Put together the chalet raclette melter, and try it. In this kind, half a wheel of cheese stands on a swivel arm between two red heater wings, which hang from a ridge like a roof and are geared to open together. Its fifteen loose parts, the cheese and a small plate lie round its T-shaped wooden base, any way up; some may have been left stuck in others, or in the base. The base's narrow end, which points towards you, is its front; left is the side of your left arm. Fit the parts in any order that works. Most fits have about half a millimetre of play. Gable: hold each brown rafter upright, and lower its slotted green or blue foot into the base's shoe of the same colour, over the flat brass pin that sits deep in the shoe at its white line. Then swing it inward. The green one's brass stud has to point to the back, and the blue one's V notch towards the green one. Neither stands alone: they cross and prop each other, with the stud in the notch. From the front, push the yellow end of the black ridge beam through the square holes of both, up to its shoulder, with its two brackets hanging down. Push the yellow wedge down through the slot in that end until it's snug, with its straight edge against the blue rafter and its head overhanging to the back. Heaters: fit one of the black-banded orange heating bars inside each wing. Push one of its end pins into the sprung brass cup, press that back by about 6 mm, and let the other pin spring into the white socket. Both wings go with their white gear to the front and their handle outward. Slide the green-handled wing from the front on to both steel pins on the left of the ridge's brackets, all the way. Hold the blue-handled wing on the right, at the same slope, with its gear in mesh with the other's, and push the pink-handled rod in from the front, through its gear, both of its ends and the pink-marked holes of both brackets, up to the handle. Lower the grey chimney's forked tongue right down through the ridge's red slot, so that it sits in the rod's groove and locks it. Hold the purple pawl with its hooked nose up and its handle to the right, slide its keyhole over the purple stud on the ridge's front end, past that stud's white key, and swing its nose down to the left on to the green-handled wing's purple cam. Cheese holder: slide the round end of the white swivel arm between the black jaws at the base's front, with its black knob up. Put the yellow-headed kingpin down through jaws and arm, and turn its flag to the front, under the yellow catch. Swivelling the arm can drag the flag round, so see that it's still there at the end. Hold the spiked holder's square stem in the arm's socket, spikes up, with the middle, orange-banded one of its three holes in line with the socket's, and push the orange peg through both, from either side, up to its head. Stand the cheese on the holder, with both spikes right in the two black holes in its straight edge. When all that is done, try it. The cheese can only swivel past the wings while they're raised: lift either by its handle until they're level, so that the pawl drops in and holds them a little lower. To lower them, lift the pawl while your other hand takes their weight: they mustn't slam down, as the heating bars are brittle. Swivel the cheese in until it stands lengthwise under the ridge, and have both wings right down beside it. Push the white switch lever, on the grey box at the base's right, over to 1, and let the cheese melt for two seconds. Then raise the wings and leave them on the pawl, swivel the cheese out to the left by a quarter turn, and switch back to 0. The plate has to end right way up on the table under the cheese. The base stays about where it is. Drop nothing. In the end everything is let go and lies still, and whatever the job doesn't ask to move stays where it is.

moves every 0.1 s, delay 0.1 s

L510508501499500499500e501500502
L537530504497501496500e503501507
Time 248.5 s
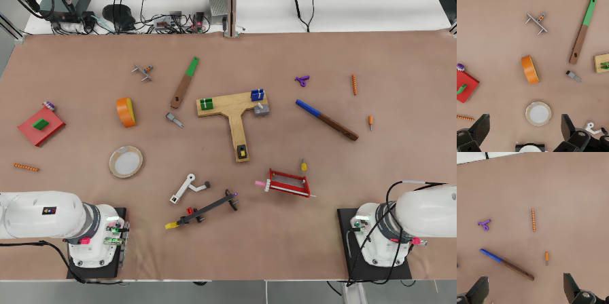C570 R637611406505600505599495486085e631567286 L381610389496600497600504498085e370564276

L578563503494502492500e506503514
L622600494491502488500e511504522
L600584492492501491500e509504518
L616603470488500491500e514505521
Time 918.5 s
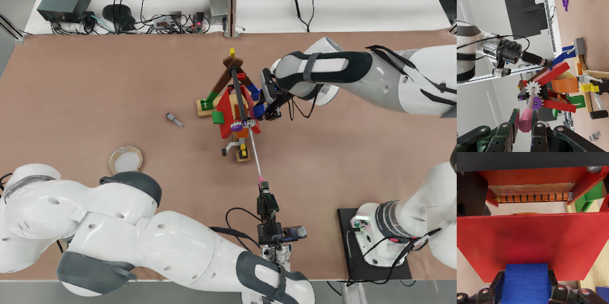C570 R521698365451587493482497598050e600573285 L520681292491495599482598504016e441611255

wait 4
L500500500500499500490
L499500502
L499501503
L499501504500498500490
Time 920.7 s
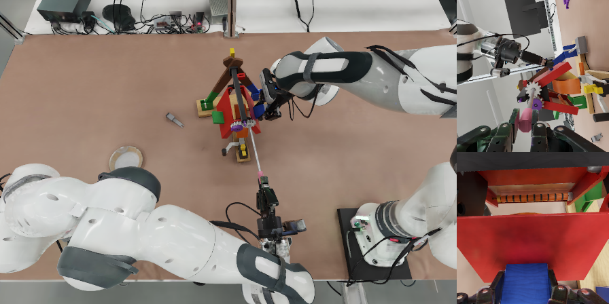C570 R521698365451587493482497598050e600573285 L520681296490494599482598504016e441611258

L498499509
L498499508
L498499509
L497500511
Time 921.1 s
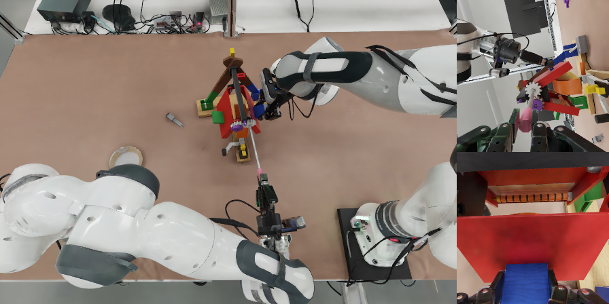C570 R521698365451587493482497598050e600573285 L519680298490495599482598504016e441610258

L500500500
L500500500500500500490
hold
hold
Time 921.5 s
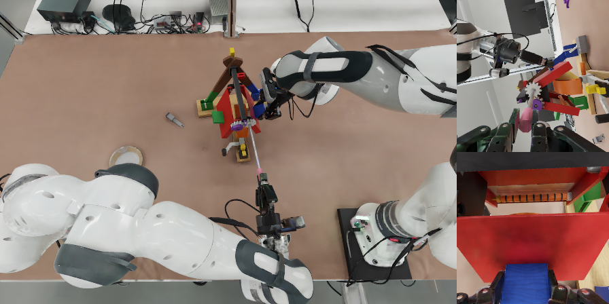C570 R522698366451587494482497598050e600573285 L519680298490495599482598504016e441609259

L500500503
L499500506
L499500507
L498500510
L498500513
L498500515
R499500498 L498500517
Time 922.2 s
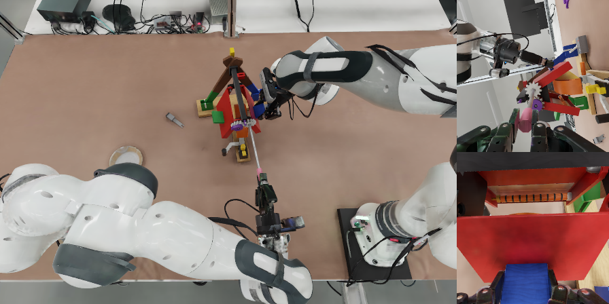C570 R522698366451587494482497598050e600573285 L519680298491495599481598504016e440609259

R499500498 L497500520
R499500498 L497500521
L498500519
L498500513
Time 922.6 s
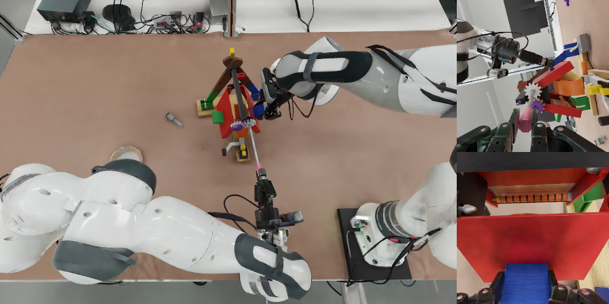C570 R521698366451587494482497598050e600573285 L518680303490494599481598504016e440608260

L499500508
L499500506
L499500507
L499500507
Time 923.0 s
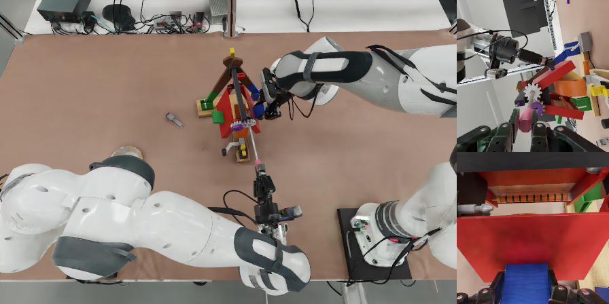C570 R521698366451587494482497598050e600573285 L518680306490495599480598503016e440607262

L499500509
L499500509
L499500508
L499499508
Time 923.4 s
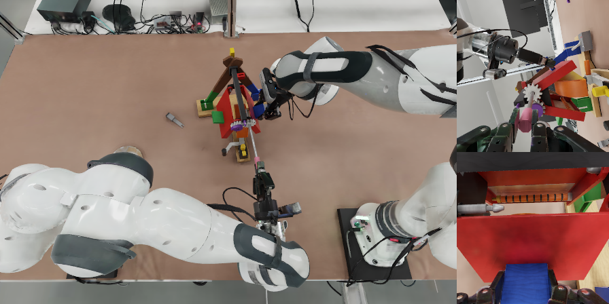C570 R521698366451587494482497598050e600573285 L517680308490494599480598503016e439606263

L499499509
L499500508
L499500509
L499500509
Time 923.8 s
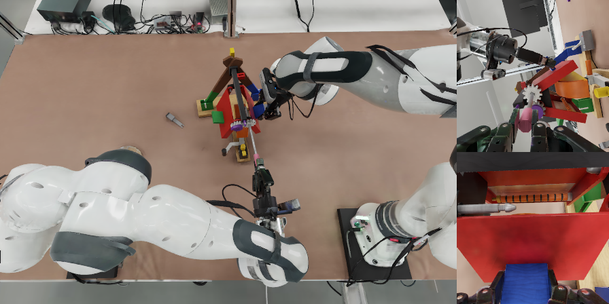C570 R521698366451587494482497598050e600573285 L517680311490495599480598503016e439605264

L499500508
L499499508
L499499508
L499499507
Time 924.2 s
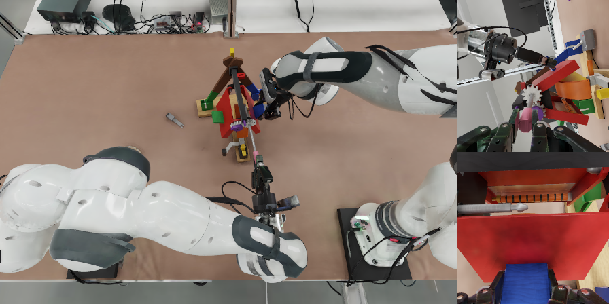C570 R521698366451587494482497598050e600573285 L516680313490495599480598503016e439605265

L499499508
L499500509
L500500500500500500490
L500500500
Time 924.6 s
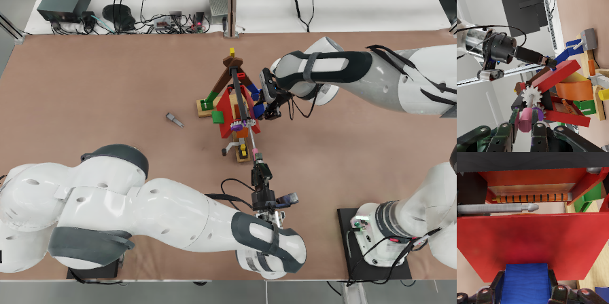C570 R521698366451587494482497598050e600573285 L516680316490495599480598503016e438604266

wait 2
L500500501
L499500504
L499500505
L499499508
L499499510
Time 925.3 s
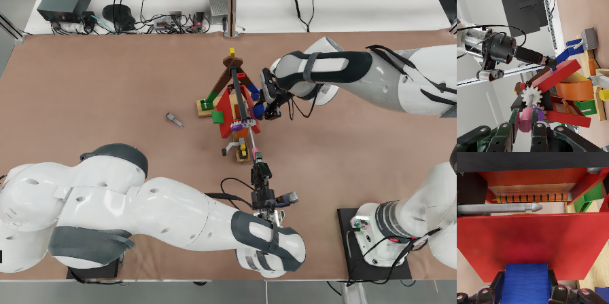C570 R521698366451587494482497598050e600573285 L516680316490495599480598503016e438604267

L499499510
L499499510
L499499510
L499499508
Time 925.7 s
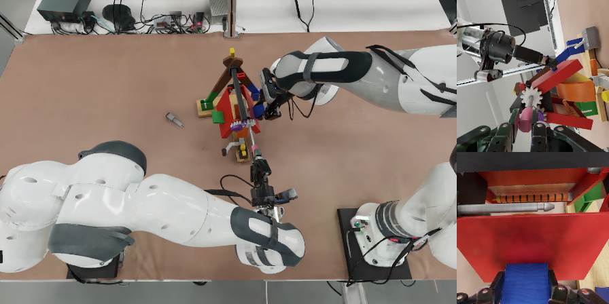C570 R521698366451587494482497598050e600573285 L515680319490495599480598503016e438603268

L499499509500500499490
L499499510
L499499510
L499499512
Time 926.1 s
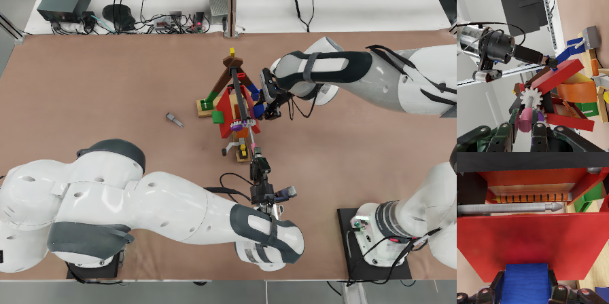C570 R521698366451587494482497598050e600573285 L515680320490495599479598503016e437603268

L498499514
L498499514
L498499514
L499499512500500498490
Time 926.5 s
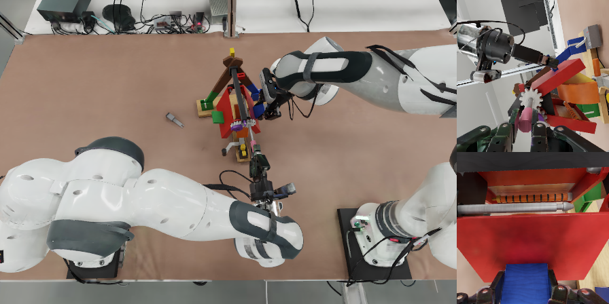C570 R521698366451587494482497598050e600573285 L515680323490495599479598503016e437602269

L499499509
L499499509
L499499511
L499499511
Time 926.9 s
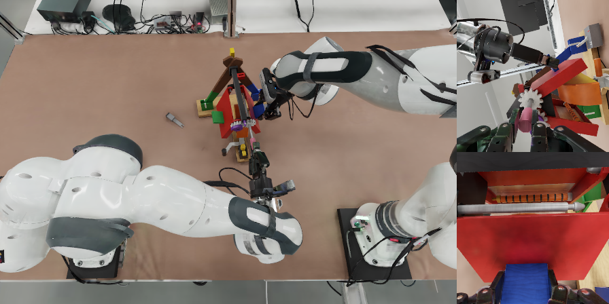C570 R521698366451587494482497598050e600573285 L514680325490495599479598503016e437602270

L499499512
L499499513
L499499512
L499499511
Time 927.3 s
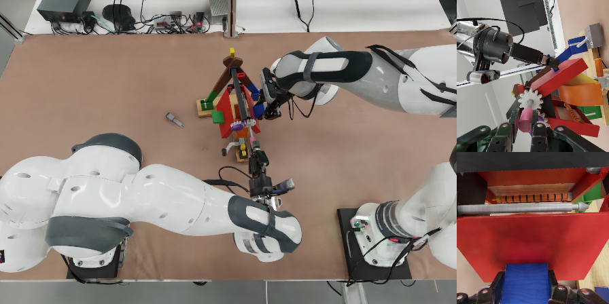C570 R521698366451587494482497598050e600573285 L514680326490495599479598503016e436602271

L499499509
L499499507
L500499505
hold
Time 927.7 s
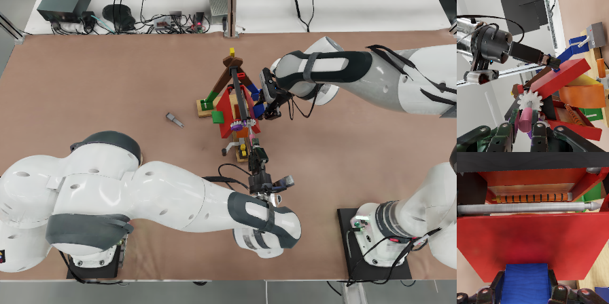C570 R521698366451587494482497598050e600573285 L514680329490495599480598503016e436601271

L501499498
L501499497
L501499497
L501499497
L501499497
L501499497
L501499497
L501499497
L501499497
L501499497
L501499497
L501499497
L501499497
L501499498
L501499498
L501499498
L501499498
L501499498
hold
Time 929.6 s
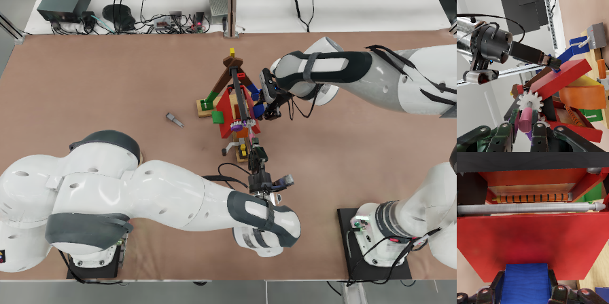C570 R521698365451587493482497598050e600573285 L514680329490495599481598503016e436601272

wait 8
L499499504
L499499508500499499490
L499499508
L498499511
L498499514499499500490
L497499515
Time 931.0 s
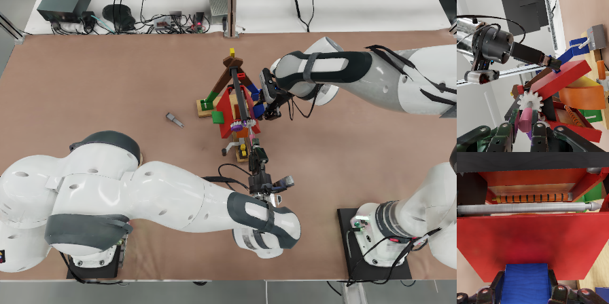C570 R521698366451587494482497598050e600573285 L514680328490495599482598503016e436601271

L497499518
L497500521
L497500522498499500490
L500500500500500500490
R501500498 L500500500
R501500498
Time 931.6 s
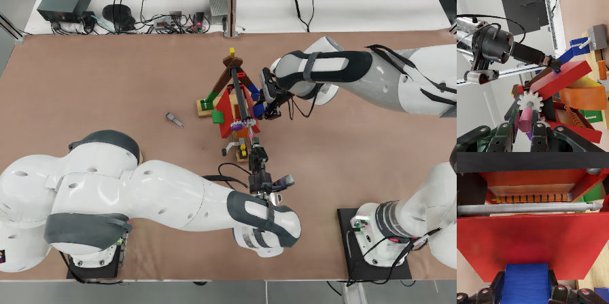C570 R521698366451587494482497598050e600573285 L514679329490495599482598503016e436601272

hold
L500500501499500500490
L501501502497500501490
L501502502
L500504503
L499503503
L497503503
L497502503
L497501504
L497500504
L498499504
L499499505
L500500505
L500501505
L500502505
L499502505
L498501505
L498501505
L498501505
L498501505
L498501505
L498501505
L498501504
R501500498 L498502504
R500500498 L497502504
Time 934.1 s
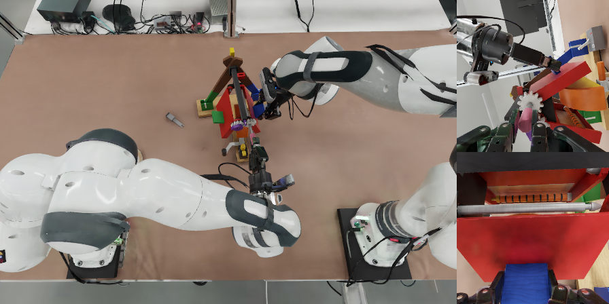C570 R521698366451587494482497598050e600573285 L514679329491497600482598501016e435600272

R500500498 L497502504
R500500498 L497503504
R500500498 L497502507
R500500498 L496502510
R500500498 L496503510
R500500498 L496502513
R500500498 L495502516
R500500497 L495503516
R500500497 L494503519
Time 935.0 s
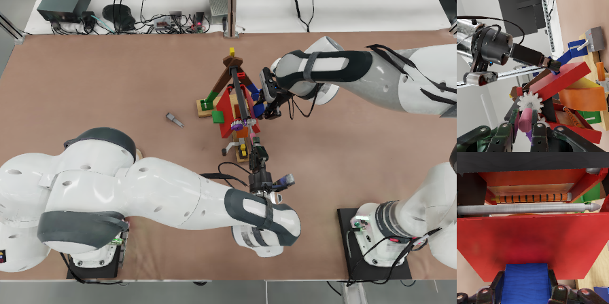C570 R521698366451587494482497598050e600573285 L514679329491498600482598500016e435599272

R500501497 L494503522
R500501497 L494503522
R500501496 L500500500500500500490
R500502495 L500500500
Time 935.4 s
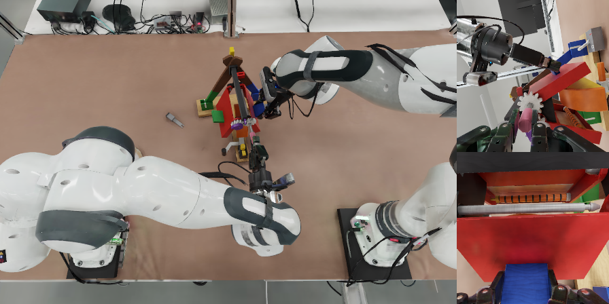C570 R521698366450587494482497598050e600573285 L514678330491498600482598500016e434599272

R501502495
R501502496
R501502496
R501502496 L500502501500501501490
R501502496 L501503502
R501502496 L500504503
R501502496 L500506503
R501502496 L499506503
R501502496 L498507504
R501501496 L497506504
R501501496 L495506504
R501501496 L495504505
R501501497 L495503505
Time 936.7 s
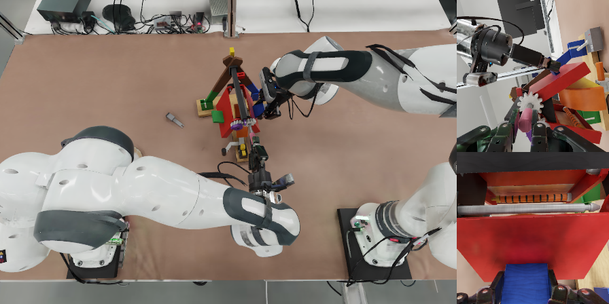C570 R521698366451587494482497598050e599573285 L514679329492499600481598500016e434598272

R502501497 L496501506
R502501497 L497500506
R502501497 L498500507
R502501497 L500501507
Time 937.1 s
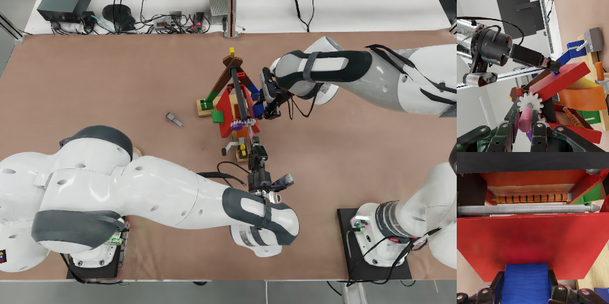C570 R521698366451587494482497598050e599573285 L514679330493499600481598499016e434598272

R502501497 L500502507
R502501497 L501502507
R502501497 L501504507
R502501497 L500505507
R502501497 L499504507
R502501497 L499503507
R502501497 L499503507
R502501497 L499504507
R502501497 L499504507
R502501497 L499503507
R502501497 L499503507
R502501497 L499504507
R502501497 L499503507
R502501497 L499504507
R502501497 L499504507
R502501497 L499503507
R502501497 L499504507
R502501497 L499504507
R502501497 L499503507
R502501497 L499503507
R502501497 L499503507
R502501497 L499503507
R502501497 L499504507
R502501497 L498503510
R502501497 L498503513
R502501497 L498503513
R501501497 L497503515
R501501496 L496503518
R501500496 L496503518
R501500496 L496503520
R501500496 L495503522
R501500496 L496503520
R500500496 L500500500
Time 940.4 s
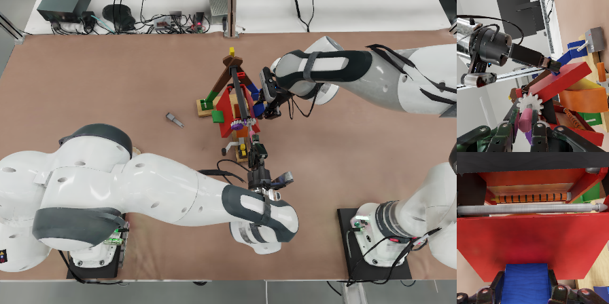C570 R521698366451587494482497598050e599573285 L514679331493499600481598500016e433598273

R500500495
R500500496
R500500496
R500500496
R500500496 L499500504
R500500496 L498500507
R500500496 L498500507
R500500496 L498500510500500500490
R500500496 L497501513
R500500496 L497501513
R500500496 L496501516
R500500496 L496501519
R500500496 L496501519
R500500496 L495502522501500501490
R500500496 L494502525
R500500496 L500500500500500500490
R500500496
R500500497
R500499497
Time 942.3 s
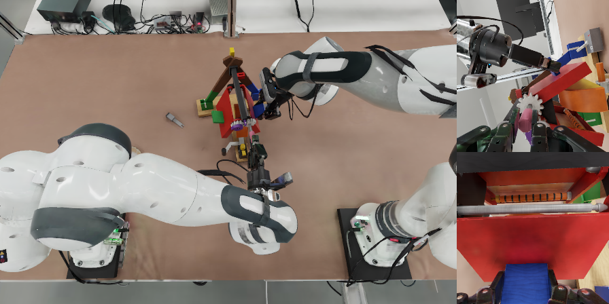C570 R521698366451587494483497598050e599573285 L514679331494499600481598500016e433597273

R500499498
R500499498
R500499498 L501500503
R500499498 L502500504501500500490
R500499498 L501502504
R501499498 L501504505
R501499498 L500505505
R501499498 L500506506
R501499498 L498505506
R501499498 L497505506
R501499498 L495504506
R501499498 L494504506
R501499498 L494502507
R500499498 L495501507
R500499498 L495499508
L496498508
L497498508
L498498509
L500499509
L501499509
L501501509
L501502509
L500503509
L500504509
L499503509
L498502509
L498502509
L498502509
L498502509
L498502509
L498502509
L498502509
L498502509
L498502509
L498502509
L498502509
L497502512
L497502515
L497502515
L496502518
L496501521
L496501521
L495501524
L495501527
L495501527
R500500498 L494501529
R500500497 L493502531
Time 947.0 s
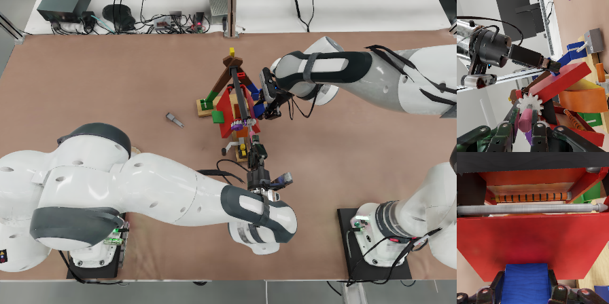C570 R521698366451587494482497598050e600573285 L514679331494499600481598500016e433597273

R499500497 L493502532
R499500496 L500500500500500500490
R499501496
R499501496
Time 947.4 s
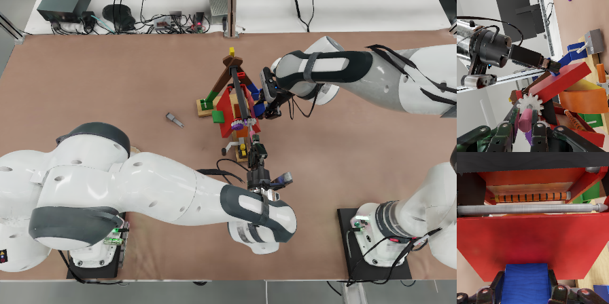C570 R522698366451587494482497598050e600573285 L514679331495499600481598500016e433597273

R499500497
R499500498 L499500502
R499500498 L499500502
R499500498 L499501503
R499500498 L499502504501500501490
R499500498 L499503505
R499500498 L499505505
R499500498 L499506506
R499500498 L498507506
R499500498 L497507506
R499500498 L495506506
R499500498 L493506506
R499500498 L492506506
R499500498 L492505507
L491504507
